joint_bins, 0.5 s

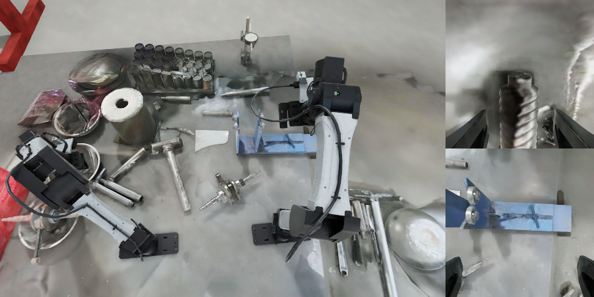R joints -14 77 99 -84 -6 -11, 275 -282 302, 47 -2 -88, -3 -100 1, 98. L joints 46 120 89 -50 6 35, 312 525 28, 18 4 -98, 17 -99 0, 58. Camera -116 -34 873, 48 -2 -88, -9 -100 -2

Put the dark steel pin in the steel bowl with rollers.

128 128 128 128 128 128 255 128 127 133 121 128 128 155
